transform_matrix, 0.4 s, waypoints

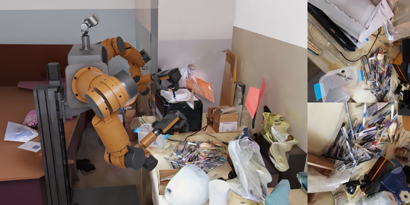R 432 -76 201, 63 10 -77, -77 23 -60, 31, tips -98 -79 144, -91 -109 149, -66 -124 145, -37 -90 43, -19 -109 34. L 445 217 342, 24 -38 -89, 97 5 25, 0, tips -102 88 133, -85 95 131, -43 76 98, -37 90 42, -18 109 35. Camera 32 -1706 984, 13 93 -34, 99 -14 0
right matrix: -0.120 -0.767 0.630 0.432 -0.967 0.234 0.101 -0.076 -0.225 -0.597 -0.770 0.201; gripper: 0.031; thumb: -0.098 -0.079 0.144; index: -0.091 -0.109 0.149; middle: -0.066 -0.124 0.145; ring: -0.037 -0.090 0.043; little: -0.019 -0.109 0.034
left matrix: 0.055 0.968 0.244 0.445 0.922 0.045 -0.385 0.217 -0.384 0.246 -0.890 0.342; gripper: 0.000; thumb: -0.102 0.088 0.133; index: -0.085 0.095 0.131; middle: -0.043 0.076 0.098; ring: -0.037 0.090 0.042; little: -0.018 0.109 0.035

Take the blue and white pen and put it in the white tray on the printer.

right matrix: -0.276 -0.812 0.514 0.468 -0.951 0.310 -0.020 -0.083 -0.143 -0.494 -0.857 0.188; gripper: 0.030; index: -0.092 -0.110 0.150
left matrix: 0.038 0.932 0.360 0.464 0.927 0.102 -0.360 0.356 -0.372 0.347 -0.861 0.360; thumb: -0.103 0.088 0.134; middle: -0.043 0.075 0.097; ring: -0.037 0.091 0.042; little: -0.018 0.109 0.036
